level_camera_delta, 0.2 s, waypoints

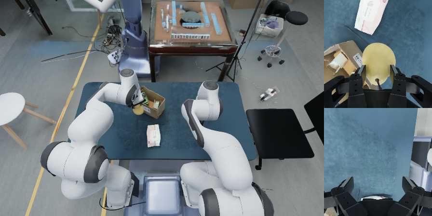R 214 931 479, -1 100 0, 2 0 -100, 85. L -171 952 589, 1 100 4, -88 3 -47, 41. Camera 1235, 0 86 51, 100 0 0

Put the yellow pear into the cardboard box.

L531499560496510502479
